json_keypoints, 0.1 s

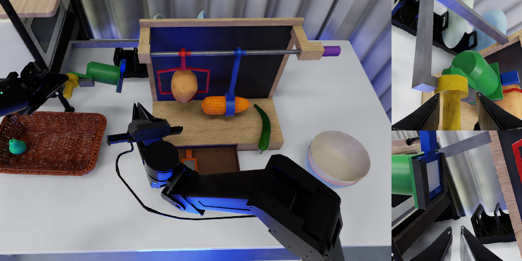R 390 110 197, 93 35 10, 36 -87 -34, 7. L 380 252 292, 76 -46 -46, 0 -71 70, 29. Camera -4 -4 699, 55 -4 -84, -3 -100 3
{"right": {"points": [277.9, 68.2, 184.9, 384.7, 121.9, 201.5, 394.4, 98.8, 192.5]}, "left": {"points": [289.1, 306.6, 347.0, 380.3, 234.1, 308.9, 380.3, 269.3, 274.2]}}

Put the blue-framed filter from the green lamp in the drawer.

{"right": {"points": [266.3, 43.3, 193.1, 369.8, 106.0, 187.9, 382.0, 76.9, 180.8]}, "left": {"points": [261.1, 309.8, 350.2, 349.9, 237.5, 306.6, 348.6, 273.7, 272.4]}}
